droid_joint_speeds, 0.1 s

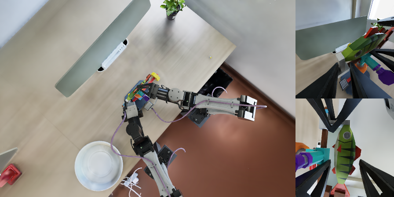R joints 30 68 40 22 5 -92, 359 -31 303, 90 42 -10, 7 9 99, 65. L joints -19 67 44 5 12 7, 363 60 272, 81 -49 -31, -53 -84 -6, 25. Camera 240 50 1176, 7 -7 -100, -75 -66 0

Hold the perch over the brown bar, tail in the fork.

[0.01, -0.33, -0.19, -0.13, 0.01, 0.00, 0.22, 0.11, -0.12, -0.04, -0.09, 0.10, 0.04, 0.72]
